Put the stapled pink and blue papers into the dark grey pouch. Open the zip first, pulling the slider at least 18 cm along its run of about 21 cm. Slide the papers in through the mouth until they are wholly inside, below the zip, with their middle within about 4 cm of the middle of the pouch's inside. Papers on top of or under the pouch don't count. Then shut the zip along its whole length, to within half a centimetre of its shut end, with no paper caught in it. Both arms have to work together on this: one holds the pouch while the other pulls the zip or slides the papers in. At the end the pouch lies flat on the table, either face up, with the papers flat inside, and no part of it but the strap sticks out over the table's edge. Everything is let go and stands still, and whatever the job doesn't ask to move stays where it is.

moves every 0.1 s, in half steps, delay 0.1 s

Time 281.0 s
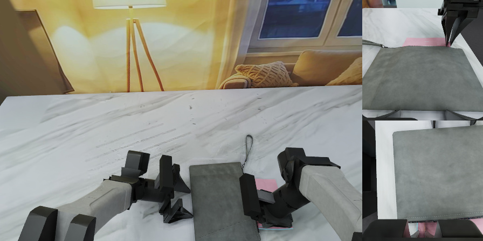C545 R553671322458591502503500600007 L505672338593537507507501400074

L502528487
L502530487
R502500500500500498519 L502528487
R502500498500500498519 L502528487
R502500500500500498518 L502530487
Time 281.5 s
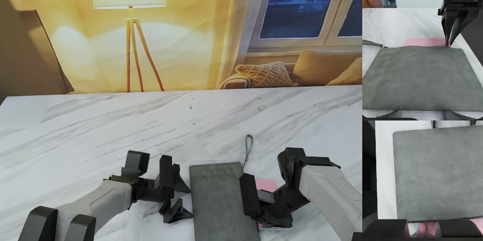C545 R553671322458591502503500600017 L505672338593537507507501400074

L502528487
L502528487
L502528487
L502528487
L502530487
L502528487
L502530487
R504484497 L502528487
R504468497 L502530487
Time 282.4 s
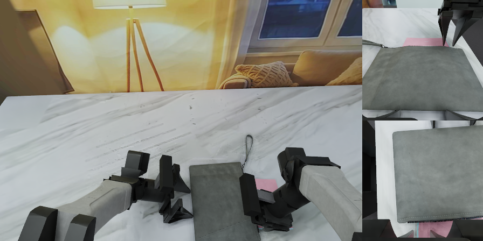C545 R553671322458591502503500600027 L505672338593537507507501400074

R510462498 L502530487
R514462497 L502528487
R518472496491514506500 L502528487
R524480497484528511500 L502528487
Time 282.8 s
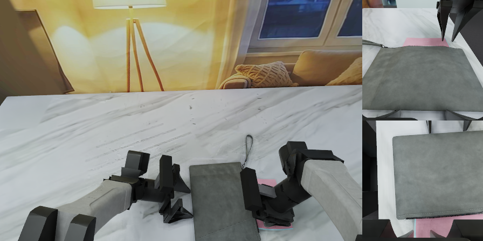C545 R553666323458591502503499600027 L505672338593537507507501400074

R526490499477542517500 L502530487
R520500496472548522500 L502530487
R509502494468550525500 L502528487
R505498497469552527500 L502528487
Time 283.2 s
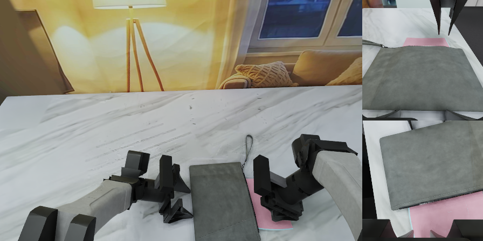C545 R559664326455589504520506598027 L505672338593537507507501400074

R504494499471552528500 L502528487
R506492499471554528500 L502530487
R505492497469554529500 L502528487
R504492499469554529500 L502528487
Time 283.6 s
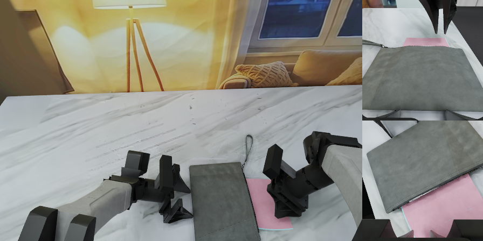C545 R562665328448585506541520589027 L505672338593537507507501400074

R504494501469554531500 L502530487
R504492501469554531500 L502530487
R505492503469554531500 L502528487
R505490505469554529500 L502530487
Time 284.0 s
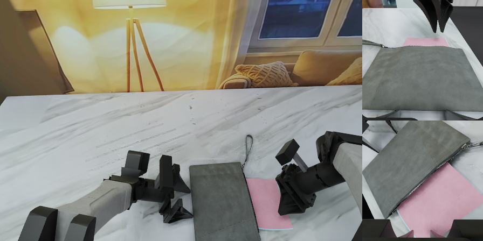C545 R565665330441580509559535573027 L505672338593537507507501400074

R504490507469552531500 L502528487
R504490507469552531500 L502530487
R506490509470552533500 L502530487
R508490509468552533500 L502530487
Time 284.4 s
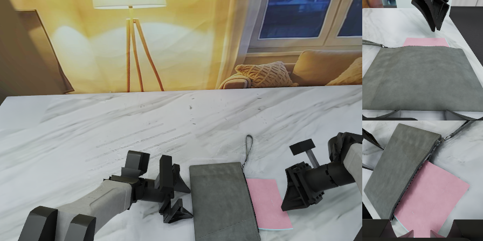C545 R568665332436575515570549552027 L505672338593537507507501400074

R508490511470550533500 L502528487
R508490511470550533500 L502528487
R506488511470550533500 L502528487
R507488515470550533500 L502528487
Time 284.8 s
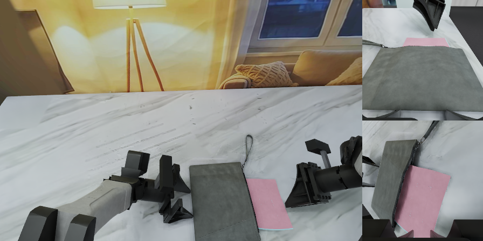C545 R571665333431569521572565524027 L505672338593537507507501400074

R510488518472550532500 L502528487
R513490522472550532500 L502528487
R515490526476552531500 L502528487
R518492529475552529500 L502528487
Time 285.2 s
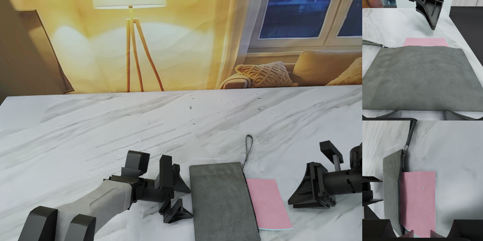C545 R572664334428565526567574500027 L505672338593537507507501400074

R518496527477550529500 L502528487
R515500524476550531500 L502530487
R509508516482536524500 L502528487
R505508515491524516500 L502530487
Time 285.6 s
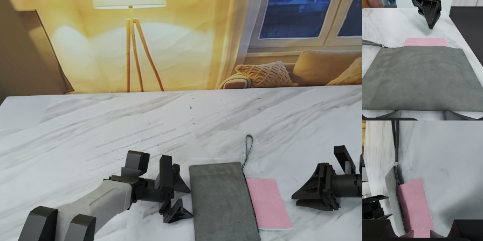C545 R575665336429561535556579475027 L505672338593537507507501400074

R503500516500514510500 L502530487
R500506510502508508500 L502528487
R499512504502506508500 L502528487
R498516502502504508500 L502528487
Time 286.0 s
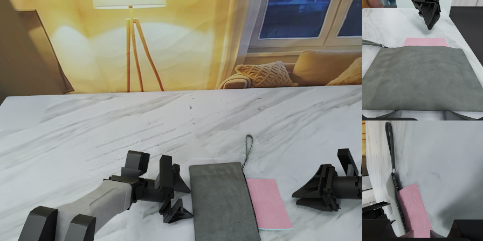C545 R576666338430560538552580470027 L505672338593537507507501400074

R498514500500504508500 L502528487
R498510500500504508500 L502528487
R498508500499504506500 L502528487
R498508500499504506500 L502528487
R498508500499504506500 L502530487
R498508500499504506500 L502528487
R498508500499504506500 L502528487
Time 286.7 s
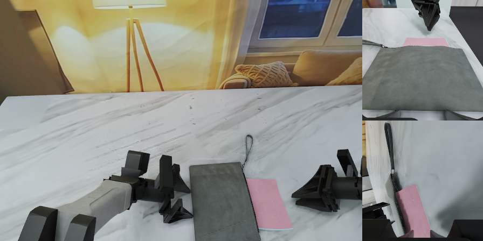C545 R576667338430560538552580470027 L505672338593537507507501400074

R498506500499504506500 L502530487
L502530487
L502530487
L502528487
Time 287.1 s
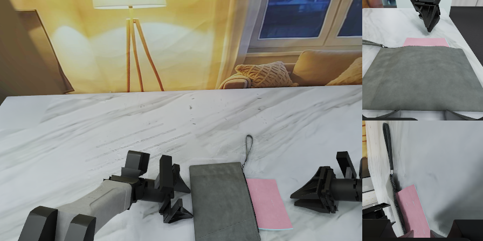C545 R576668338429559539550581469027 L505672338593537507507501400074

L502528487
L502528487
L502528487
L502530487
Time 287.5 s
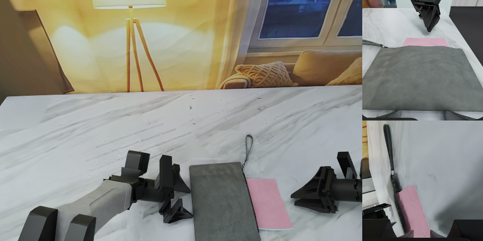C545 R576668338429558539549581469027 L505672338593537507507501400074

L502528487
L502530487
R494504501 L502530487
R491508504500496500500 L502528487
R487510507 L502528487
R482510510502494500500 L502530487
R488508511504494499500 L502528487
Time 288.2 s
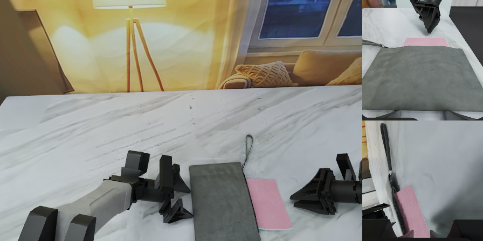C545 R576670338428558539548581467027 L505672338593537507507501400074

R488508511504494497500 L502530487
R490510510504496497500 L502530487
R492510510505496497500 L502530487
R492514510505496497500 L502528487
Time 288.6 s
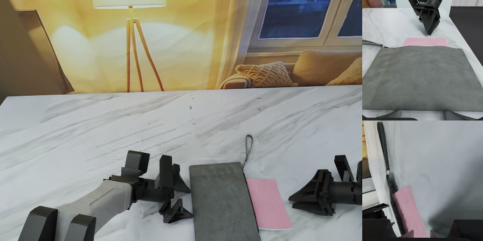C545 R575671338428557538548582467027 L505672338593537507507501400074

R491520508504496497500 L502530487
R491518508503496495500 L502530487
R491518506503496495500 L502528487
R491518506501496496500 L502530487
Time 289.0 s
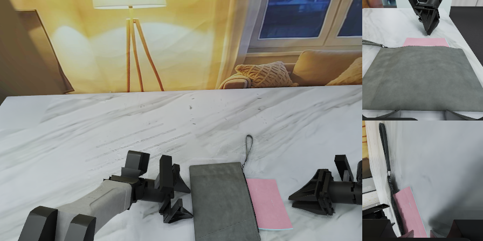C545 R575671339428557539547582468027 L505672338593537507507501400074

R491518506501496496500 L502528487
R491518506501494496500 L502528487
R491518506501494494500 L502528487
R491518506501494494500 L502530487
R491518506501496494500 L502528487
R491518506501496494500 L502530487
R491518506501494494500 L502530487
R491518506501494494500 L502528487
R491518506501494494500 L502528487
R491518506501494494500 L502528487
R491518506501494494500 L502530487
R491518506501494494500 L502528487
R479510508501492494500 L502530487
R465504509501488494500 L502530487
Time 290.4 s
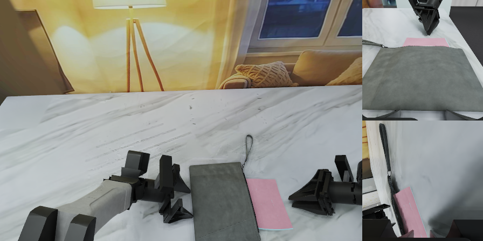C545 R575671339427556539547583468026 L505672338593537507507501400074

R453504509501486496500 L502528487
R445504509501484494500 L502528487
R500500500500500500500 L502528487
R500500500500500500500 L502528487
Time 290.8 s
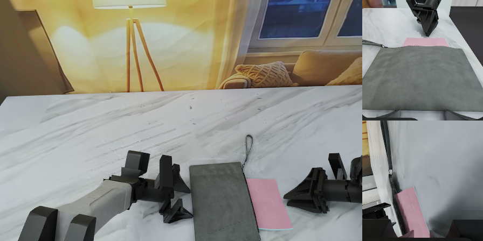C545 R572671340426556538547583470026 L505672338593537507507501400074

L502530487
L502530487
R498500498 L502528487
R496500499 L502528487
R490500500500498500500 L502528487
R484500501500496500500 L502528487
R478500500500494500500 L502530487
R468500502500492500500 L502528487
R462500503500490500500 L502530487
R458500502500490498500 L502528487
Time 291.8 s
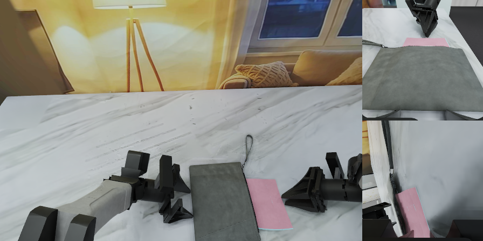C545 R570671340425555537547583471026 L505672338593537507507501400074

R462500502500490498500 L502528487
R467500498500490498500 L502528487
R471500498498492498500 L502528487
R473500497497492496500 L502530487
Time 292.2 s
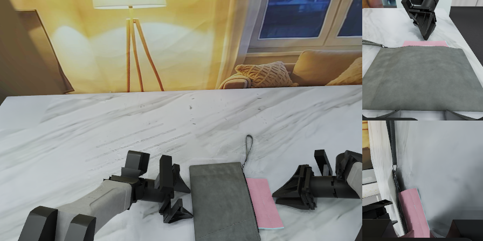C545 R564671341423554533548584474025 L505672338593537507507501400074

R471500498497492496500 L502530487
R469500496497492496500 L502528487
R467500496497490496500 L502528487
R471500496499492496500 L502528487
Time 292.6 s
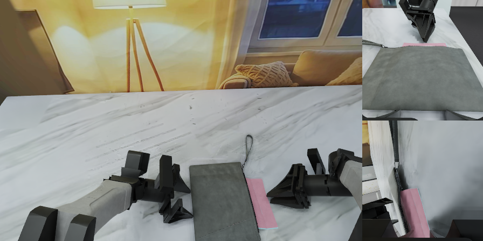C545 R559671341422554530548584475025 L505672338593537507507501400074

R473500495499492496500 L502528487
R475500495499492496500 L502530487
R480500494499494496500 L502530487
R478500494497494496500 L502528487
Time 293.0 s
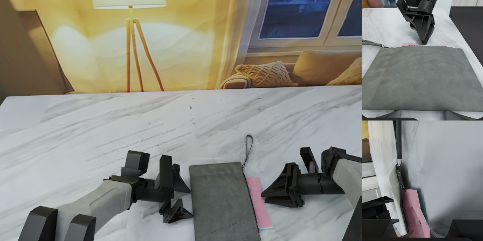C545 R556671342421554528549584477025 L505672338593537507507501400074

R474500493497492496500 L502528487
R474500493497492496500 L502530487
R474500493497492496474 L502528487
R474500493497492496474 L502528487
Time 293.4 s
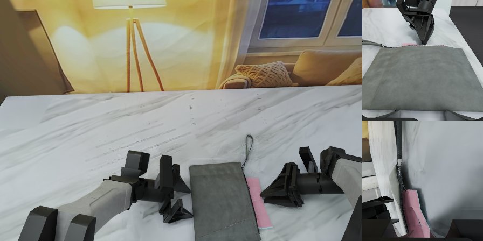C545 R556671342421554528550584478019 L505672338593537507507501400074

R474496493498492498487 L502530487
R480490492498494498493 L502528487
R490482492498498498493 L502530487
R496476493498498498493 L502528487
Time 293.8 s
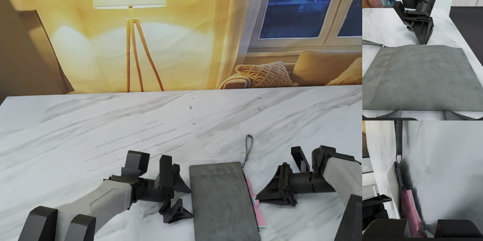C545 R552672342420555525551583479007 L505672338593537507507501400074

R501476494 L502528487
R501476494 L502528487
R501476494 L502528487
R501476496 L502528487
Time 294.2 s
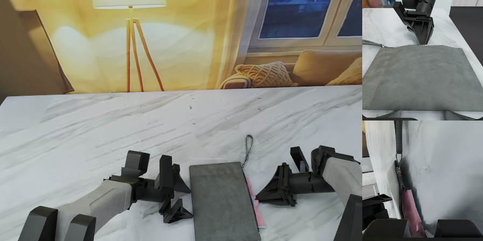C545 R551672341420555524551583479007 L505672338593537507507501400074

R501476496 L502528487
R501476496 L502530487
R501476496 L502530487
R501476496 L502528487
R501476496 L502528487
R502478498 L502528487
R502480500 L502530487
R502484502 L502530487
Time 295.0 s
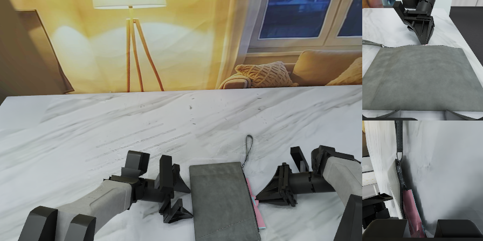C545 R551671341420555523551583478007 L505672338593537507507501400074

R502484502 L502528487
R503484504 L502528487
R503486504 L502530487
R503486504 L502528487
R503486504 L502528487
R503486504 L502528487
R503486504 L502528487
R503486504 L502530487
R503486504 L502530487
R503488504 L502530487
R503488504 L502528487
R503488504 L502528487
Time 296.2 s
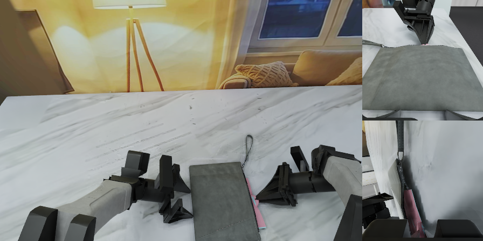C545 R551671341420555523551583478007 L505672338593537507507501400074

R503488504 L502530487
R502488502 L502528487
R502488502 L502528487
R502488502 L502528487
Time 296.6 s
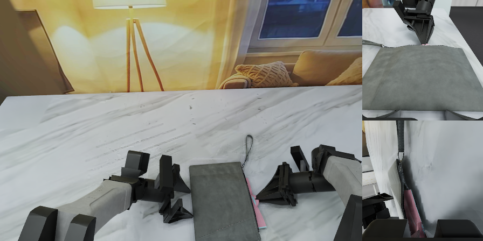C545 R551671341420555523551583478007 L505672338593537507507501400074

R502488502 L502530487
R502488502 L502530487
R502488502 L502530487
R502488502 L502528487
R490488502 L502528487
R480488500504496499493 L502530487
R469488498502494500493 L502528487
R463488497502492500493 L502530487
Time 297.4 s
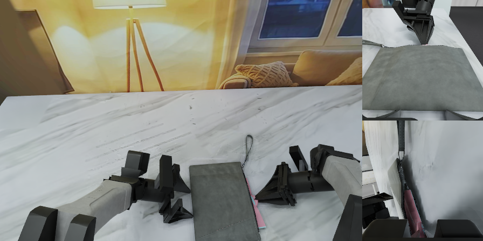C545 R550671341420556522552583479007 L505672338593537507507501400074

R464488495503502495493 L502530487
R466488493503512493493 L502530487
R464492493503520493493 L502528487
R462490503505526495494 L502528487
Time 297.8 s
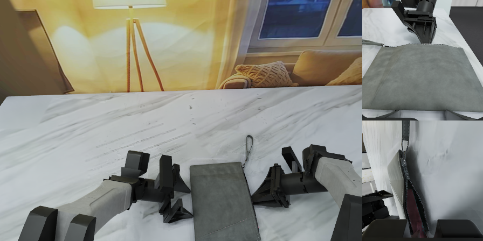C545 R544670337422558522554581477007 L505672339593537507507501400074

R473494516506520499494 L502530487
R475494517504514501494 L502528487
R474498513501506504494 L502528487
R476500503499502506494 L504528487
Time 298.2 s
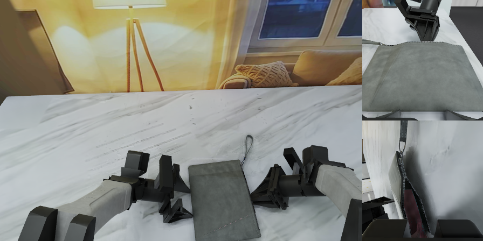C545 R544669339426560530554580475007 L505672339593537507507501400074

R478500500499500506514 L503530485495500503500
R478500500501500504505 L503530485495500503500
R478500500 L503530485495500503500
R476500501 L503530485495500503500
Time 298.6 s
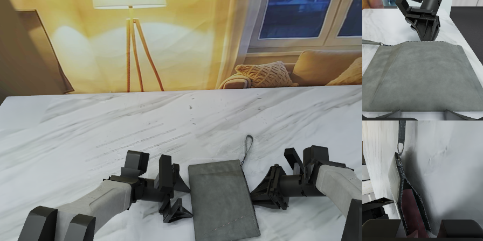C545 R544669339426560531554580474012 L505672339593537507507501400073

R475500499 L503530485495500503500
R475500499 L503530483495500503500
R475500499 L503530485495500503500
R475500499 L503530483495500503500
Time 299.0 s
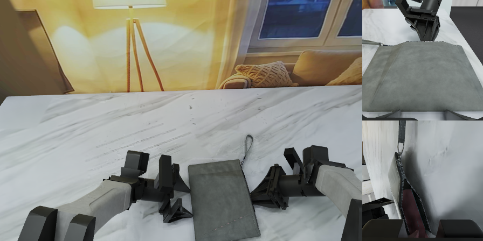C545 R544669339426560531554580474011 L505672339593537507507501400073

R475500499 L503530483495500503500
R492500500501496506500 L503530483495500503500
R508502500502494508500 L503530485493500504500
R525504501502492508500 L503530483493500505500
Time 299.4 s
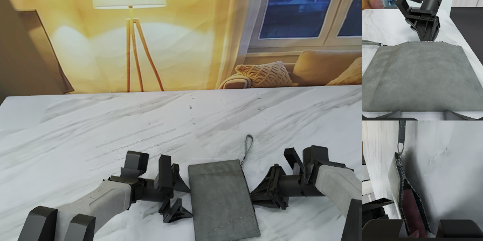C545 R544669339426560531554580475011 L505672339593536507508501400073

R535506501500490508500 L503530483493500505500
R531516494496492511500 L503530483493500505500
R536526485492496512500 L503530485493500505500
R533526479490498512500 L503530483493500505500
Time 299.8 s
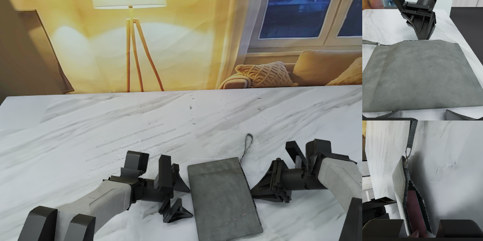C545 R547667342425559530556580481011 L505672339593536507508501400073

R530522486490500512500 L503530483493500505500
R522518489492500512500 L503530483493500505500
R523518491494500509500 L503530485493500505500
R523520491494500509500 L503530485493500505500
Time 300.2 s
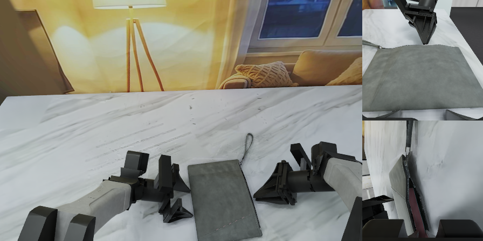C545 R550668341425559529556581480011 L505672339593536507508501400073

R527520493494502509500 L503530483493500505500
R529522492494502509500 L503530485495500505500
R525522491492502510500 L503530485493500505500
R519522492494502509500 L503530485493500505500
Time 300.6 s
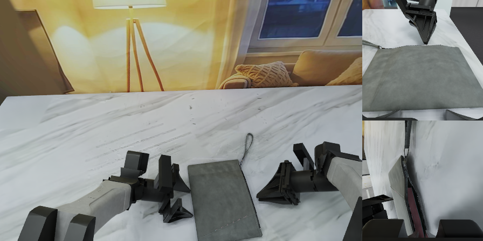C545 R552668341425559529556581481011 L505672339593536507508501400074

R513520491494502511500 L503530483493500505500
R511520492494502511500 L503530483493500505500
R511520492494502511500 L503528485495500505500
R511520492492502510500 L503530483493500505500
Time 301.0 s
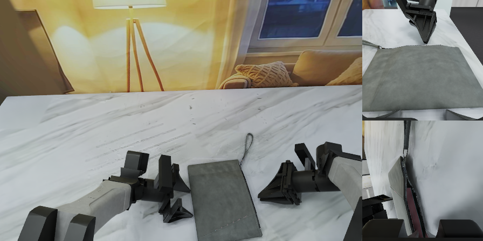C545 R553668341425559529556581481011 L505672339593536507508501400074

R511520492492502510500 L503530483493500505500
R511520494492502510500 L503530485493500505500
R511522494494502509500 L503530483493500505500
R511522494494502509500 L503530485493500505500
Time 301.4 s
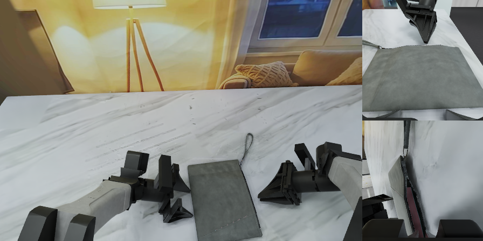C545 R553668340424559528556581480011 L505672339593536507508501400074

R511522494494502509500 L503530485493500505500
R511522494494502509500 L503530483493500505500
R511522494494502509500 L503530485495500505500
R511522494494502509500 L503530483493500505500
R511522494494502509500 L503530483493500505500
R511518494493502507500 L503530483493500505500
